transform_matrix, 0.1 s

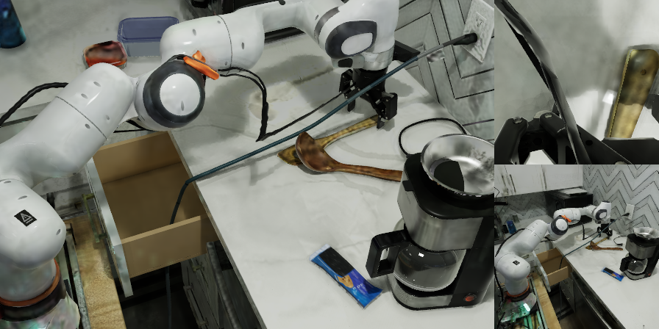R 792 200 4, 7 1 -100, 38 -92 2, 85. Camera 149 -748 940, 24 67 -70, 94 -34 0
matrix: 0.921 0.384 0.069 0.792 0.385 -0.923 0.005 0.200 0.066 0.021 -0.998 0.004; gripper: 0.085

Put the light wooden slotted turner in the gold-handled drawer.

matrix: 0.918 0.390 0.071 0.788 0.389 -0.921 0.031 0.208 0.077 -0.001 -0.997 0.003; gripper: 0.045
